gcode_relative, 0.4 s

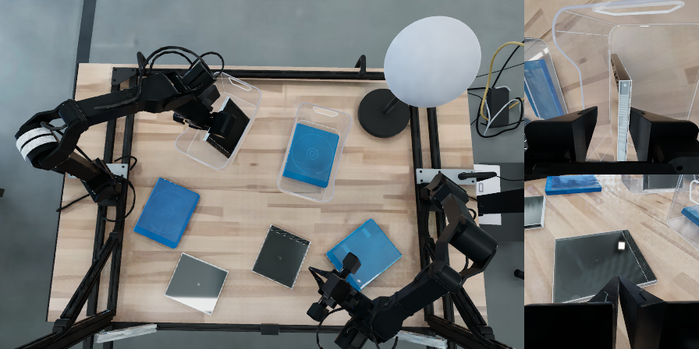R -216 -112 66, 52 68 -52, 81 -59 2, 0. L 158 151 103, -12 -45 -88, 38 80 -46, 31. Camera -146 25 1012, 20 0 -98, 2 -100 0

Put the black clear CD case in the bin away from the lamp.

T1 G91 G1 X-1.0 Y-4.1 Z-2.4 A0.2 B-0.1 C-0.1 S0.0
T2 G91 G1 X9.5 Y21.2 Z-13.9 A0.2 B0.2 C0.4 S54.6
